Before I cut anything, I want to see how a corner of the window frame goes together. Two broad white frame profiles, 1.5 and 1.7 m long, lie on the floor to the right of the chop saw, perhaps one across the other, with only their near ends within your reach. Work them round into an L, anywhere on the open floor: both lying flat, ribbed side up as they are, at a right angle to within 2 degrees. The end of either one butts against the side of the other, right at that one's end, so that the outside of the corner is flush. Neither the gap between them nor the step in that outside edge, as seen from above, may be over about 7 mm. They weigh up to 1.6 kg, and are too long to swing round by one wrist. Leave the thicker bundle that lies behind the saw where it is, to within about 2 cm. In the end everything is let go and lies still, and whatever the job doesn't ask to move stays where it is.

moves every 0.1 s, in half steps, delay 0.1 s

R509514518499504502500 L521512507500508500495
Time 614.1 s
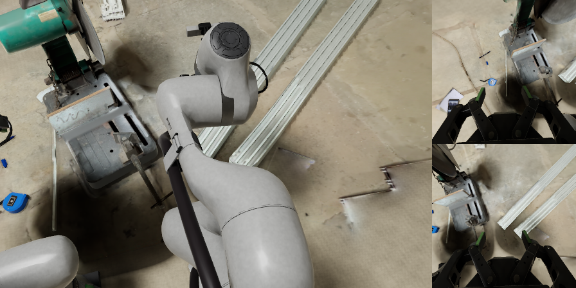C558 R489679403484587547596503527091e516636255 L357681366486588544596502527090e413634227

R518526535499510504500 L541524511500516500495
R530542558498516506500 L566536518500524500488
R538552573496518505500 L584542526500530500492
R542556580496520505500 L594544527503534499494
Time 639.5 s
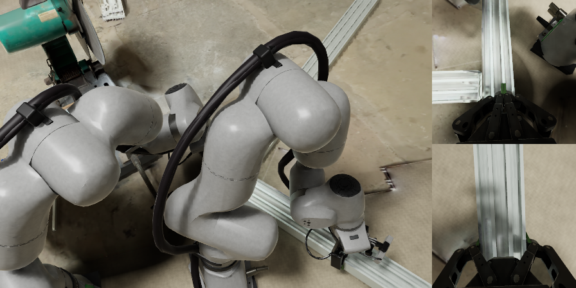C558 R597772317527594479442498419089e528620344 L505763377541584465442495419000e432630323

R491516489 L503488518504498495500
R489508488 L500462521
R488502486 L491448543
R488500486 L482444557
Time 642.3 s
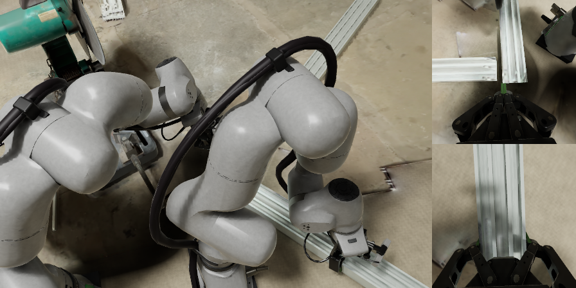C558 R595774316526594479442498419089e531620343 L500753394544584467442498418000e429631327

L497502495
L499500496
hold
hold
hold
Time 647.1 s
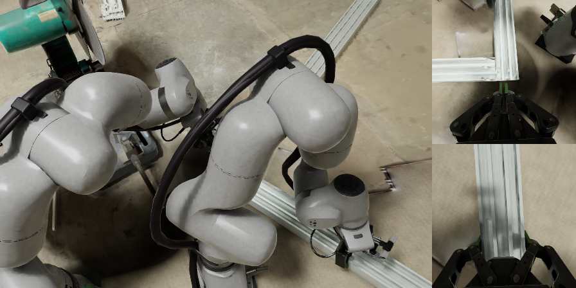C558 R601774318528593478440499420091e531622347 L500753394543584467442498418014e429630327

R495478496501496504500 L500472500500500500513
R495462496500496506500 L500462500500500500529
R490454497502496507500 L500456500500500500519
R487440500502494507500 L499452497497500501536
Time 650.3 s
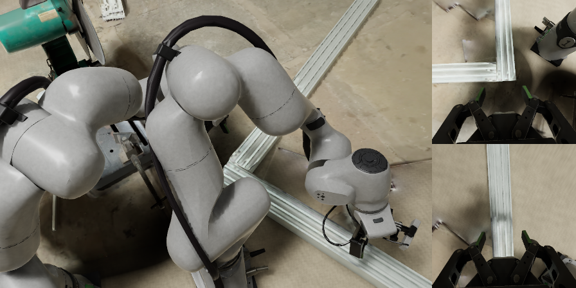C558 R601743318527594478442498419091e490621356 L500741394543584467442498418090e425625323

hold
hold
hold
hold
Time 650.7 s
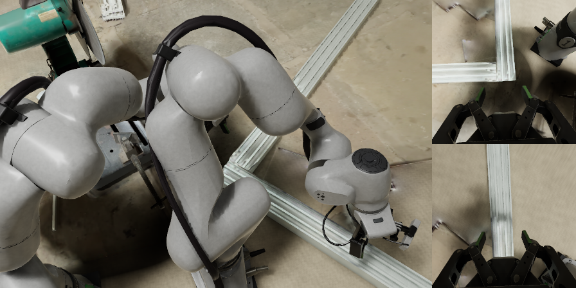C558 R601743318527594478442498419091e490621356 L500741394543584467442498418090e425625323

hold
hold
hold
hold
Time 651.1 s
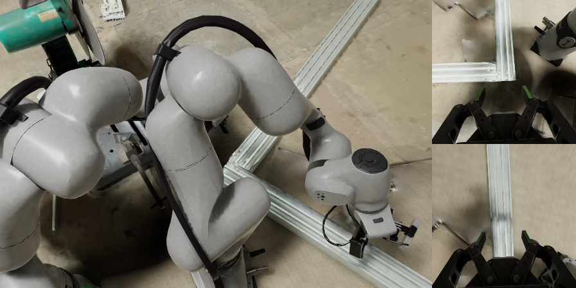C558 R601743318527594478442498419091e490621356 L500741394543584467442498418090e425626323

done
